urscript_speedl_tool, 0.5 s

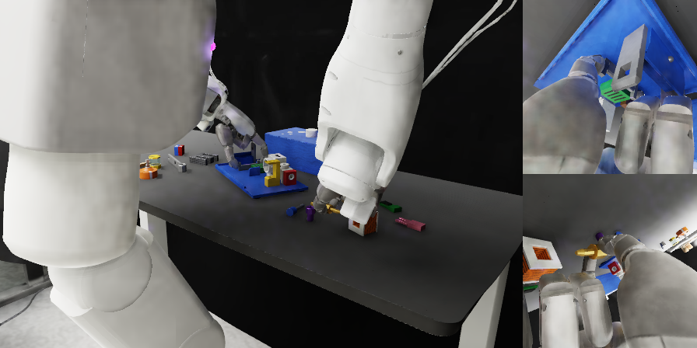R 118 297 742, -34 86 38, -75 0 -66, 13, tips -38 -89 192, -36 -108 192, -19 -80 97, 0 -82 92, 20 -87 81. L -40 320 1125, 7 98 -16, 91 0 42, 58, tips -49 68 199, -49 138 200, -17 78 100, 1 80 93, 21 82 84. Camera 347, 0 30 95, 100 0 0

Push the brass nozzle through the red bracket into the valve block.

speedl(in_tool([-0.030, -0.136, -0.023, 0.11, 0.12, 0.25]), a=5) # right
rq_move(255) # right
set_thumb([0.000, 0.000, 0.000]) # right
set_index([0.000, 0.000, 0.000]) # right
set_middle([0.000, 0.000, 0.000]) # right
set_ring([0.000, 0.000, 0.000]) # right
set_little([0.000, 0.000, 0.000]) # right
speedl(in_tool([0.000, 0.000, 0.000, 0.00, 0.00, 0.00]), a=5) # left
rq_move(214) # left
set_thumb([0.000, 0.000, 0.000]) # left
set_index([0.000, 0.000, 0.000]) # left
set_middle([0.000, 0.000, 0.000]) # left
set_ring([0.000, 0.000, 0.000]) # left
set_little([0.000, 0.000, 0.000]) # left
